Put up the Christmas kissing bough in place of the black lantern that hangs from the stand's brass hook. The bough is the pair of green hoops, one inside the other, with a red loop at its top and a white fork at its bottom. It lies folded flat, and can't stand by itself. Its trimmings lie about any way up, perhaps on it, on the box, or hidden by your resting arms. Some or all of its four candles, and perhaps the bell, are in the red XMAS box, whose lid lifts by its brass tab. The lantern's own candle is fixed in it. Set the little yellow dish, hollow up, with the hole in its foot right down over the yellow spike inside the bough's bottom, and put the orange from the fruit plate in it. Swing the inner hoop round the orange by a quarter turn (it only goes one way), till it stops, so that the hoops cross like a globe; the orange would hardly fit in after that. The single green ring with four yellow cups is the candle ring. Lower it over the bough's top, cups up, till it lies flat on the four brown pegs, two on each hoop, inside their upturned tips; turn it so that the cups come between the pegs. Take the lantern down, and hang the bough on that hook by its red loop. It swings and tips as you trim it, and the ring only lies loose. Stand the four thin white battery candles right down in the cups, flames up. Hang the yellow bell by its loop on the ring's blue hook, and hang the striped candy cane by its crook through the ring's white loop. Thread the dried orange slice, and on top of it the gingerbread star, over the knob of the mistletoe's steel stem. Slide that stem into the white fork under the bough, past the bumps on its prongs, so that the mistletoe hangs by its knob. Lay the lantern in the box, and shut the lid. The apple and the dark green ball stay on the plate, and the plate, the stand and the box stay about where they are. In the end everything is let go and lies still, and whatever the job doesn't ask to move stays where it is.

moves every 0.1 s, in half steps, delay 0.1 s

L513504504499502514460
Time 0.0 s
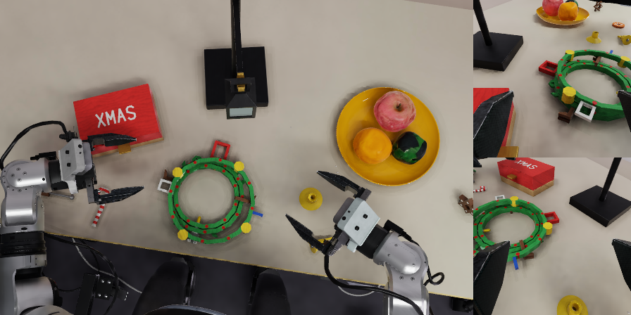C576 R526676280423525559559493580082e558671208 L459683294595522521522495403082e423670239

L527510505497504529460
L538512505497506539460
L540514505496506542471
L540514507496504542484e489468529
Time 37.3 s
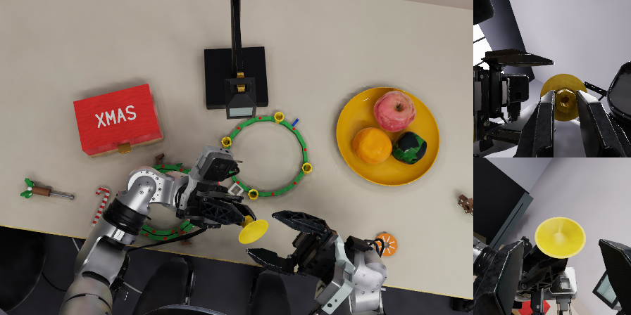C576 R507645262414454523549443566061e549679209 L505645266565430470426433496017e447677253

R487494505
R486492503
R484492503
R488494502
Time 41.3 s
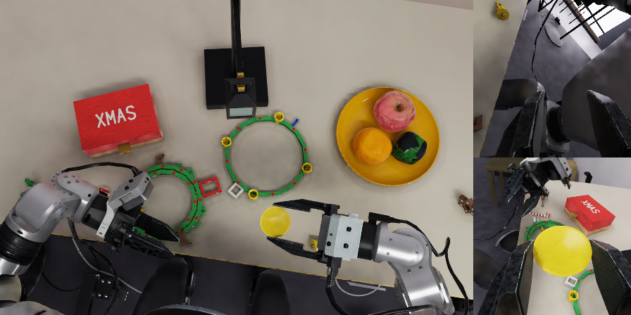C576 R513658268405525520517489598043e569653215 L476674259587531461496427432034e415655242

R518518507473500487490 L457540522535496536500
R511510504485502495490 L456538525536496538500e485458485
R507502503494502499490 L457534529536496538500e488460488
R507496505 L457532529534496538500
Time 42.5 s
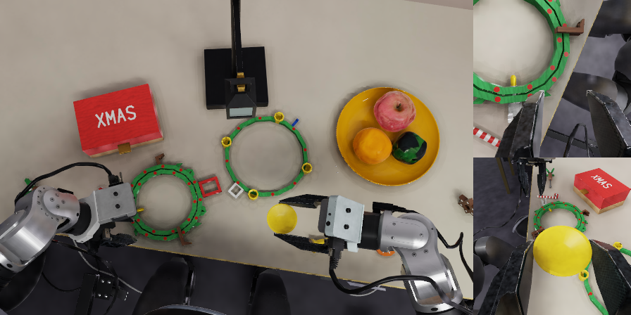C576 R515660269407533516517500599043e569650218 L455691267545589496529481406034e411642236

L454516527524496530500
L460512526521496525500
L466508523518498521500
L469508520514498518500
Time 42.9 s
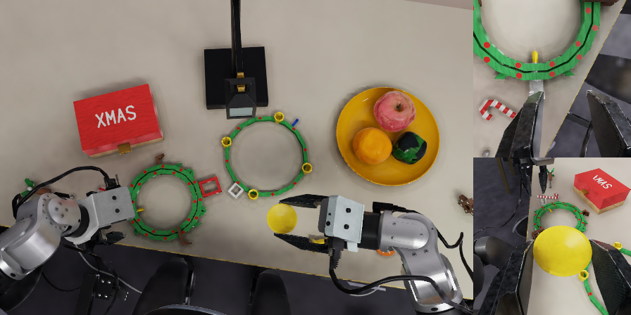C576 R515660269407533516517500599043e569650218 L450693269535594504531492405034e411641235

L471506520514498518500
L471508518512496518500
L473508517511496516500
L474506515511498514500
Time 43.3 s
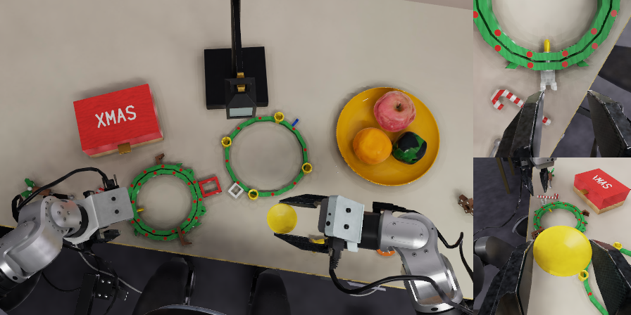C576 R515660269407533516517500599043e569650218 L447695270528596509531500405034e411640235

L480502514508498511500
L484500511506498509500
L486498513505498507500
L485500509503498506500
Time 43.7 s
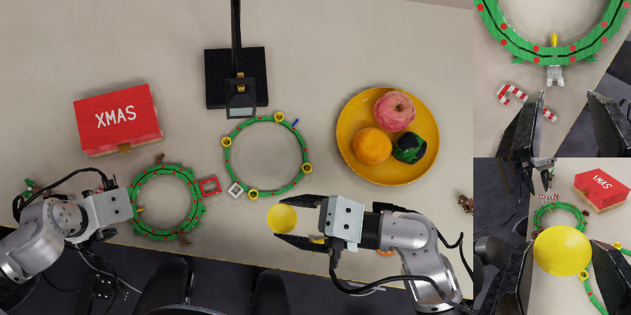C576 R515660269407533516517500599043e569650218 L447695271526596510531502405034e411640235

L487498508503498506500
L490498510505498503500
L495498507
L497500505
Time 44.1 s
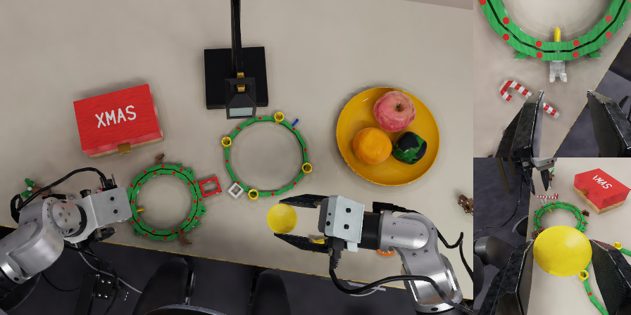C576 R515660269407533516517500599043e569650218 L445695272524596512532504405034e411640235

hold
hold
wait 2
L505516503
L507528507498500502500
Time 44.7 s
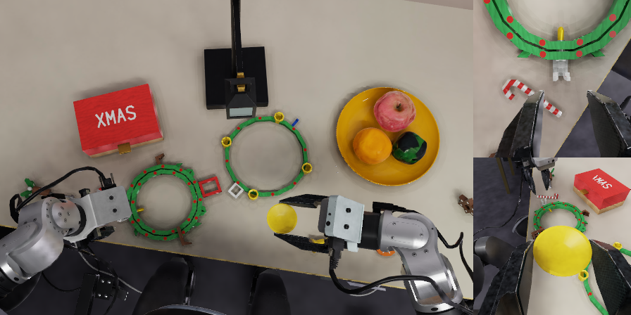C576 R515660269407533516517500599043e569650218 L446696273523596514532506405034e411641236

L509534504499500504500
L505536493494498503500
L500534490493498503500
L499524496
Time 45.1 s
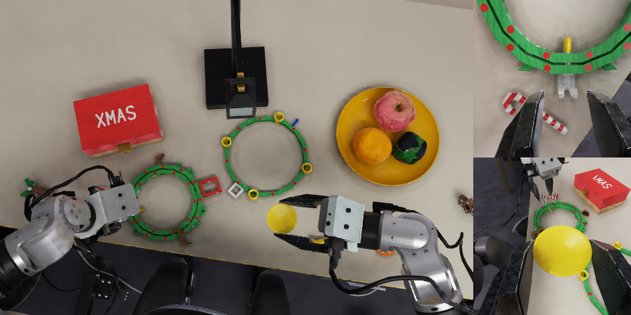C576 R515660269407533516517500599043e569650218 L447700274523597513532505405034e412644239

L500518500
L500516498
L500516500
L502516502
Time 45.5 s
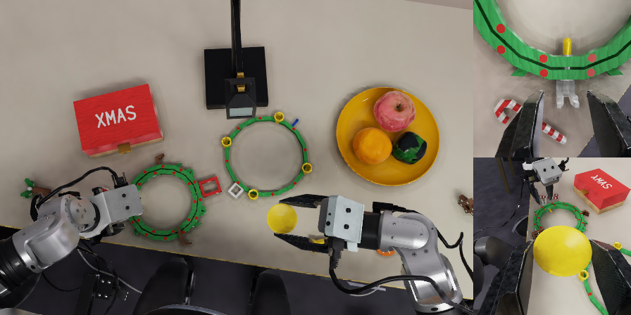C576 R515660269407533516517500599043e569650218 L447703274522597512532504405034e412646240

L502512502
L502506500500500502467
L498502498500500502467
L500500500500500502481
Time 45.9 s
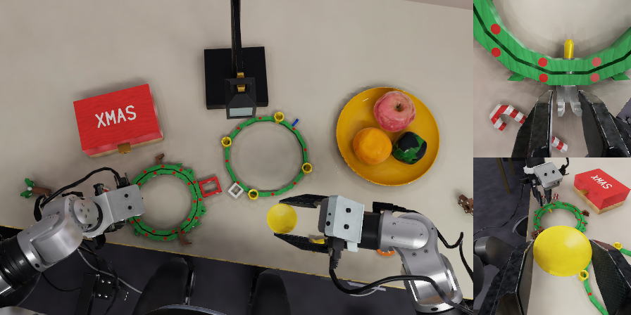C576 R515660269407533516517500599043e569650218 L448705274521597512533504406016e413647240

L500500498500500500486
L500500498500500500485
L500500498500500500485
hold
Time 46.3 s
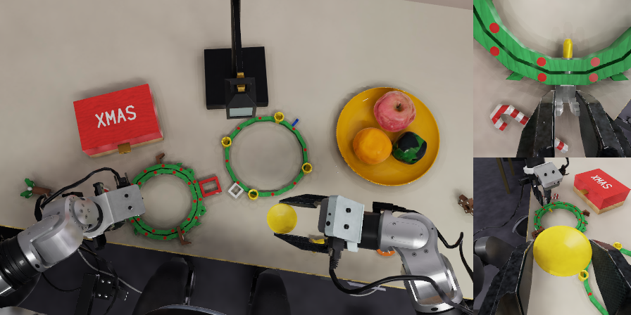C576 R515660269407533516517500599043e569650218 L448705274521597512533505406016e413646240

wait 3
L504474499500500498490
L506448499501502494490
L524444499506504477490
L541456502509506462490
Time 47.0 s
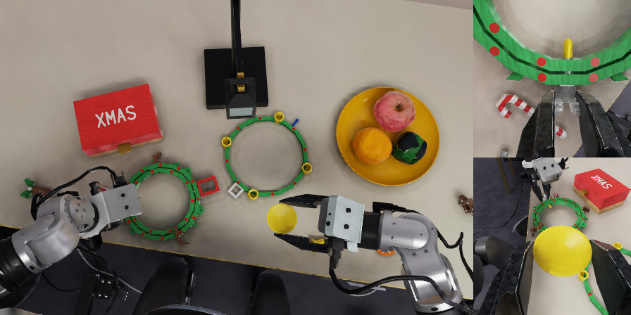C576 R515660269407533516517500599043e569650218 L448700272526596511533502405016e412645237

L557460512515506452490
L559456519519506450490
L554456518519506450490
L549460513517506452490
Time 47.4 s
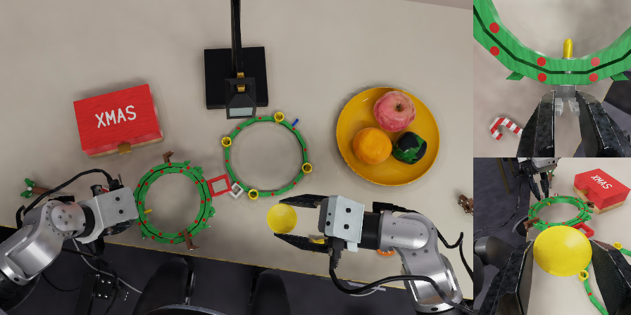C576 R515660269407533516517500599043e569650218 L457694272553583516531499405016e411648230

L547462511518506454490
L547464510516506454490
R481494506500490500490 L544464508516506454490
R463488511500482500490 L543466504513508453490
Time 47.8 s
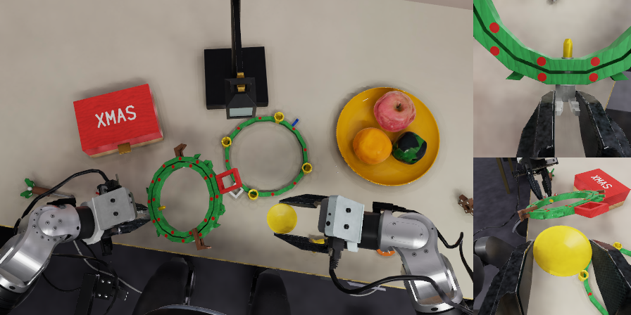C576 R514659269407533515515499599043e569650220 L464689274572567520528498404016e412654226

R456492512498476498490 L543468502513508453490
R459502512495478497490 L545468500511506453490
R459500512495478497490 L547468499512506455490
R460500514495478495490 L546468497511506453490
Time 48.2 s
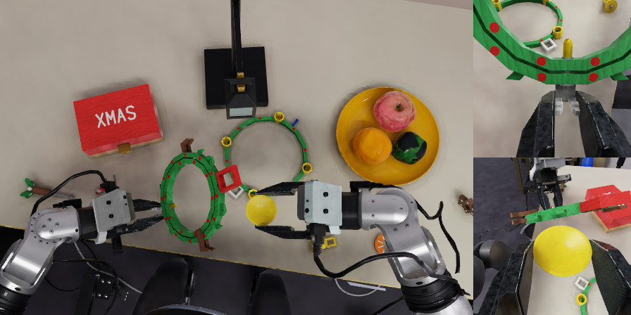C576 R504655272405532499498498600043e565651232 L473684274589540521525497403016e415662222

R458498514495478495490 L546468497513508453490
R454496517497476494490 L544468496511508453490
R472502511497484496490 L544468496511508453490
R491506506497494496490 L546468493511508453490
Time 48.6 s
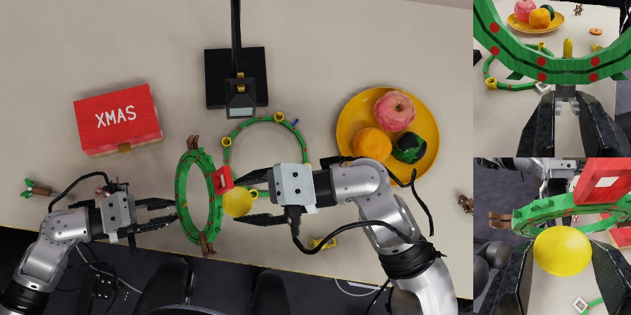C576 R497654274407533487486499599043e561651240 L480679274597513520521497402016e420670222

R502508502 L529476494508506468490
L527480493507504472490
L527478493507504472490
L529476494509504470490
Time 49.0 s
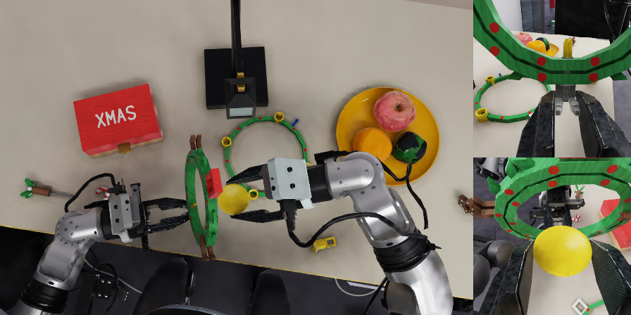C576 R497655274407534487486500599043e560651242 L485676274598495519519498402016e425675222

L519484494506504480490
L517486495505504483490
L517484495505504483490
L519482494506504478490
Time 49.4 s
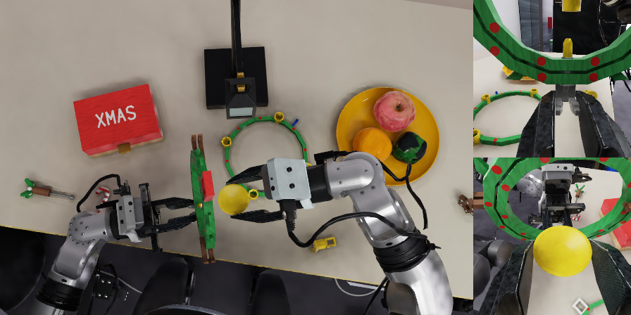C576 R498655274407534487486500599043e560650242 L488674274597485517517498401016e429678222

L519482492506504480490
Re504488499 L519482494506504480490
Re506488497 L517484493505504483490
L511488494504504487490
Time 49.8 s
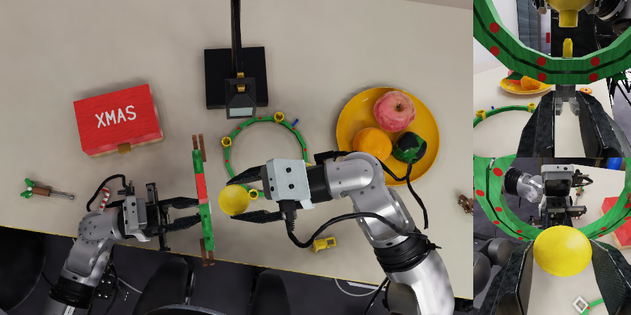C576 R498655274407535486485500599043e561650242 L490673274596477516516499401016e431679222

L507492493503502493490
L505490495503502495490
L505490495
L505490495
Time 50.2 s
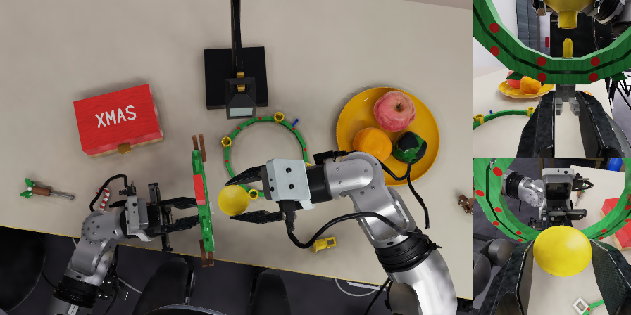C576 R497655274407534486485500599043e561649242 L490673274596476515516499401016e432680223

L505492495
L504494497
L502496498
hold
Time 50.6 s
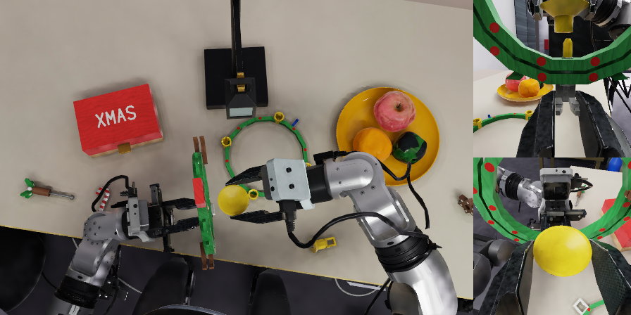C576 R497655274407534486485500599043e561649242 L491672273596475514515500401016e432680222

hold
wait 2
R481498497
R462498493502500502490
R453498489
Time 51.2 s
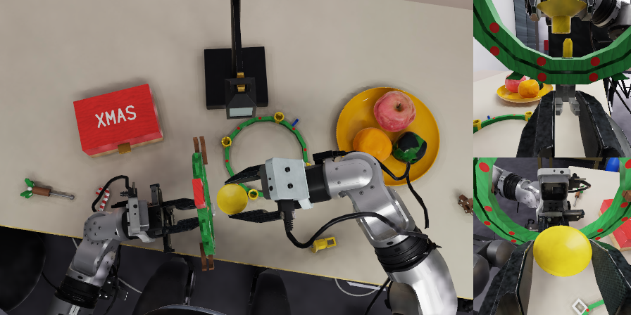C576 R494655274407534487486499599043e560649243 L491671273596474514515500401016e432680223

R457500488
R474500493
R481504495
R483504495
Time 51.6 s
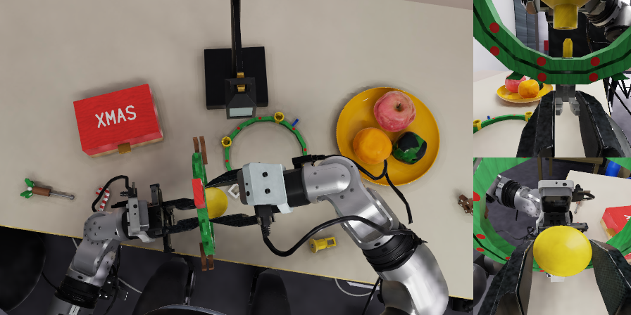C576 R489655273407534487486499599043e558650244 L491671273596474514515500401016e432680222

R485508495
R491510496
R495514497
R498518498
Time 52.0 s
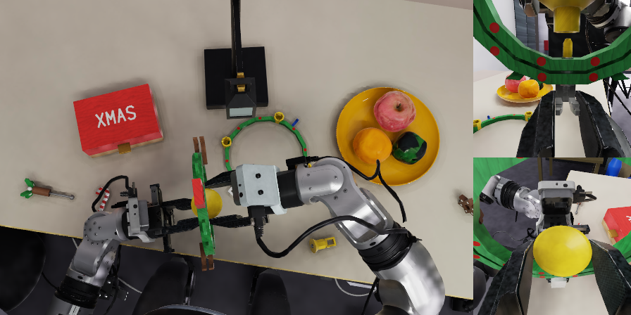C576 R488656272407533487486500599043e558651244 L491671273596474514515500401016e432680222

R498518498
R498518498
R498518500
R498520500
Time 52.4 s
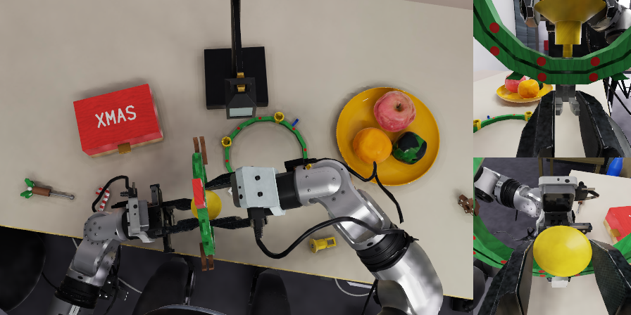C576 R488658272407533486485499599043e558652244 L491672273596474514515500401016e432680222

R500514500
R500508500
R500506500
R500506500
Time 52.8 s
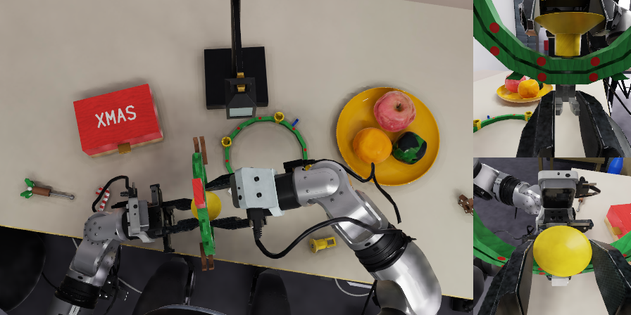C576 R488659272407533486485499599043e558653244 L491672273596474514515500401016e432680222

R500506500
R500504500
hold
hold
hold
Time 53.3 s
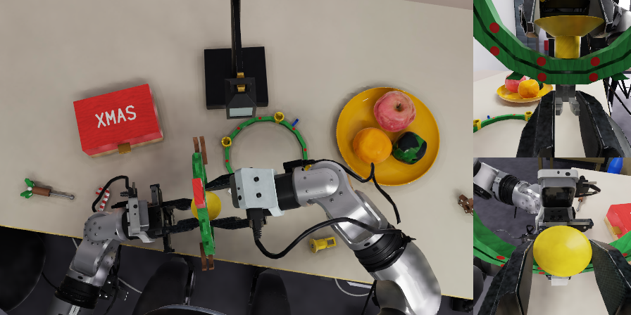C576 R488660272407534486485499599043e558653244 L491672273596474514515500401016e432680222

hold
hold
R500500500500500500514
R500500500500500500508
R500500500500500500506
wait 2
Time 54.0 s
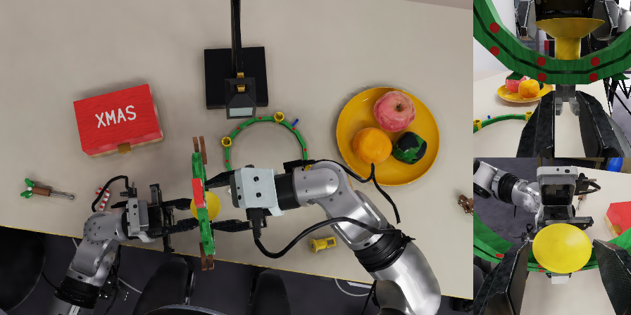C576 R488660272407534487486499599051e558653243 L491671273596474515515500401016e432680222

hold
R527496503
R554492508
R576496516505500493532
R579500520510498486532
R556504516510498488519
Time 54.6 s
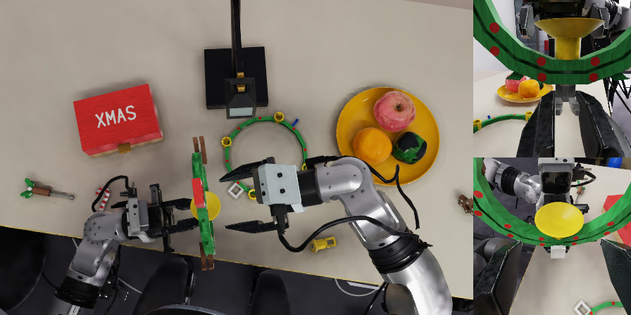C576 R500660275409539487485498599080e561650241 L491671273596474515515500401016e432680222

R550512519515498481500
R555520522517496472500
R567528530521498461500
R571532529521498459500
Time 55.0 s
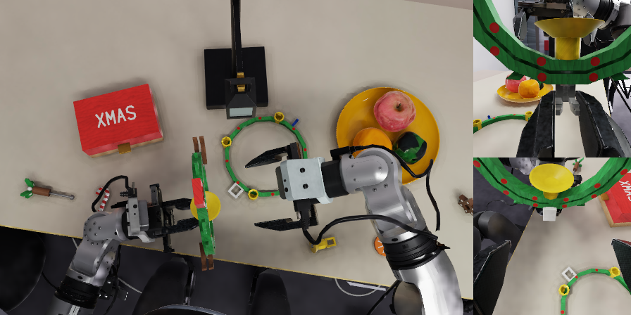C576 R508662278415552490483491598081e562647240 L491671273596474515515500401016e432680222

R571534529521498459500
R573532529521498461500e506466499
R573532531521498461500e506464499
R573534529519498460500
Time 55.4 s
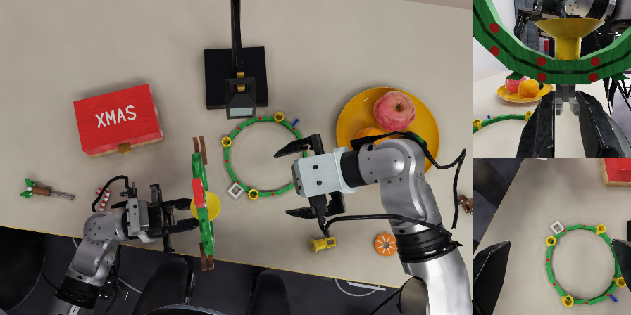C576 R520667284430571497478482596081e563643241 L491671273596474514515500401016e432680222

R568536528519498462500
R573532529521498459500
R575530529521498459500
R575528531521498459500
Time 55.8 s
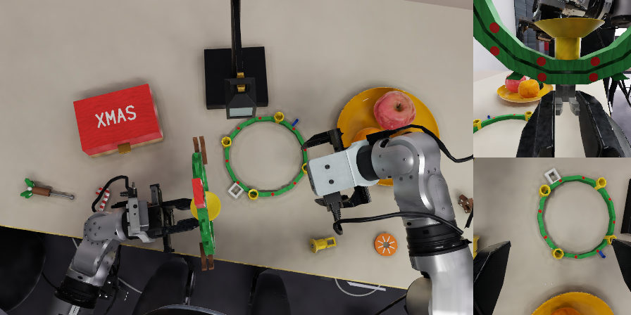C576 R532673288448585505471477593081e563640241 L491671273596474514515500401016e432680222

R575528531523498459500e500478500
R575526533523498459500e500478500
R575528531521498459500
R575534529519498462500
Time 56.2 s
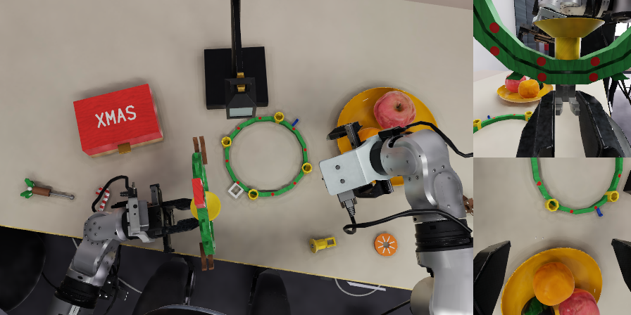C576 R544678294469594516464472589081e563638241 L491671273596474514515500401016e432680222

R568526528520498464500
R558520526518498468500
R549518521515498473500
R533512512509500482500
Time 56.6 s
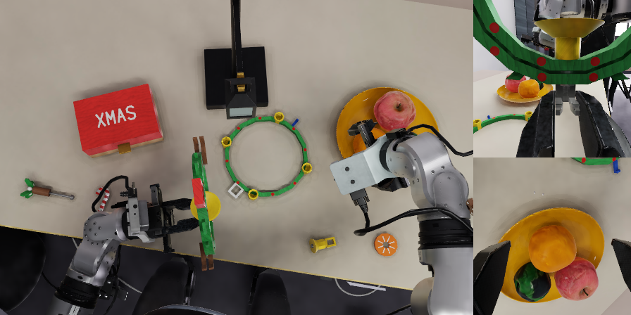C576 R554682298487595527456470585081e563638241 L491671273596474514515500401016e432680222

R528510509506500487500
R526508509506500489500
R526508509506502487500
R522508508506502489500
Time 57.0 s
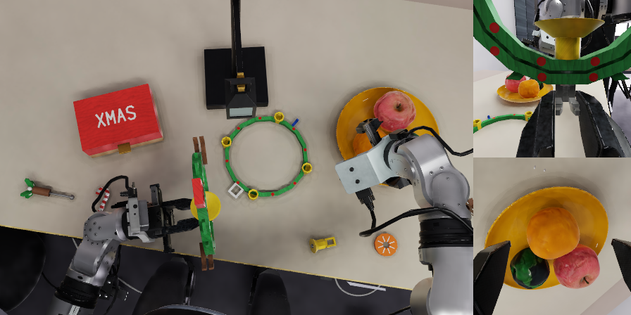C576 R558684300494595530454470583081e563638241 L491671273596474514515500401016e432680222

R520508506506500489500
R520506506504500491500
R520504506504500491500
R520504506504502491500
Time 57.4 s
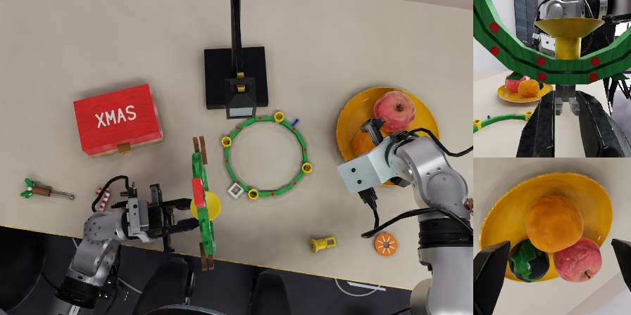C576 R560685301498594533452471582081e563639241 L491671273596474514515500401016e432680222

R513502504503502495500
R508502500
R506500501
R504500501
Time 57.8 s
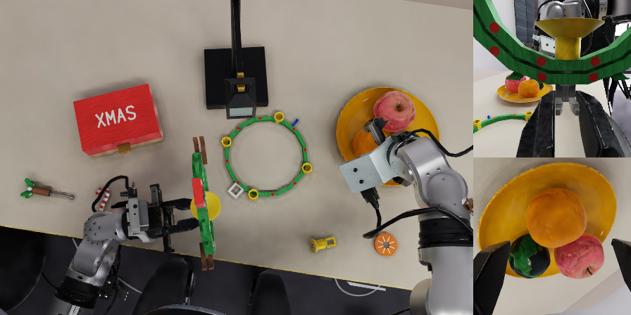C576 R561686302500594534451470582081e563639241 L491671273596474514515500401016e432680222

R504500501
R502498500
R504498499
hold
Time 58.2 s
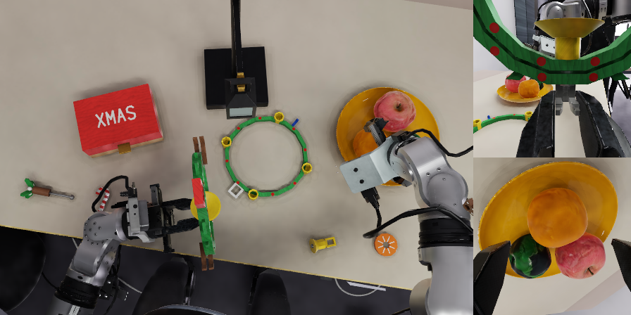C576 R562686302501594534452471582081e563639241 L491671273596474514515500401016e432680222

R504498501
hold
hold
hold
hold
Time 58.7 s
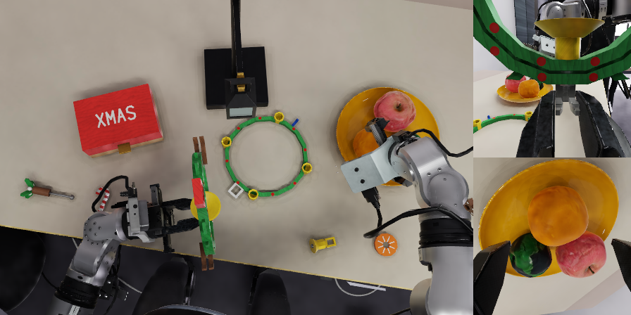C576 R562686302501594534452471583081e562639241 L491671273596474514515500401016e432680222

R499518506
R500536512
R504532509
R505534507
R505534507
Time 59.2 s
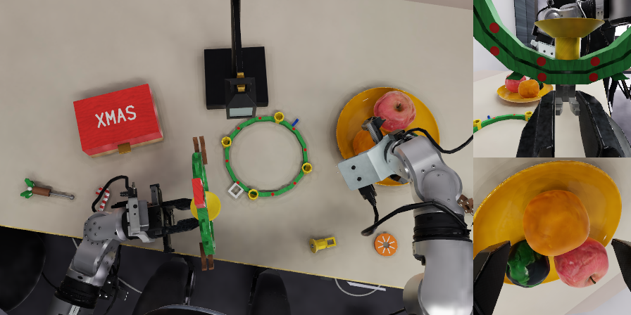C576 R562691304501594535452470582081e561641244 L491671273596474514515500401016e432680222

R501536508
R505530505
R503526504
R503524504
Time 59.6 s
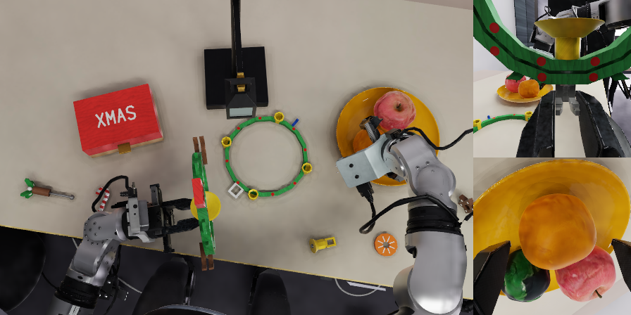C576 R562695306500594535452470582081e559643246 L491671273596474514515500401016e432680222

R502520502
R502520500
R500518502
R498522502
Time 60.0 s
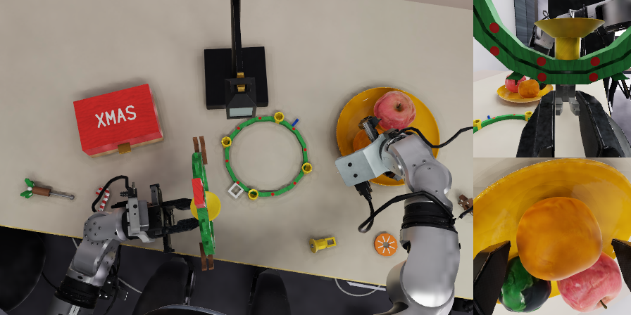C576 R562698307500594535452470582081e557644247 L491671273596474514515500401016e432680222

R500516500
R504510497500498498494
R502506498500498498494
R499506496498498498488
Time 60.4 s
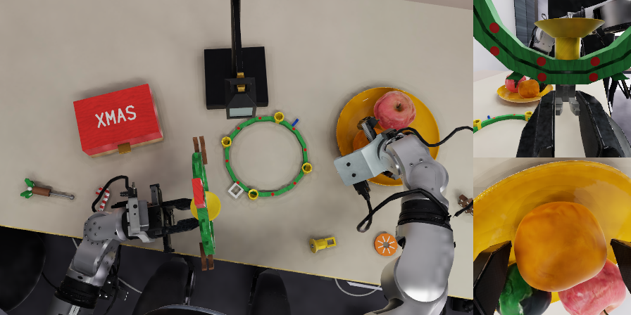C576 R562699307501594535452469582077e556645248 L491671273596474514515500401016e432680222

R501504496498500498488
R499504496498500498488
R502504498498500498488
R502504498498500500488
